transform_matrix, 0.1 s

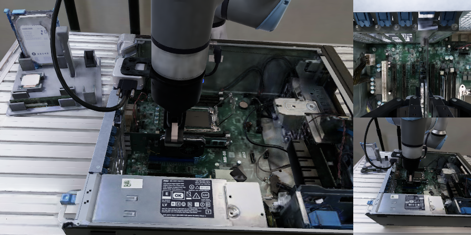R 441 -99 92, -1 -1 -100, -100 3 1, 14. Camera 764 -118 497, -68 5 -73, 2 100 5
matrix: -0.035 -0.999 -0.006 0.441 -0.999 0.035 -0.011 -0.099 0.012 0.006 -1.000 0.092; gripper: 0.014

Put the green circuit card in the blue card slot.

matrix: -0.033 -0.999 -0.008 0.442 -0.999 0.033 -0.012 -0.099 0.012 0.008 -1.000 0.088; gripper: 0.000
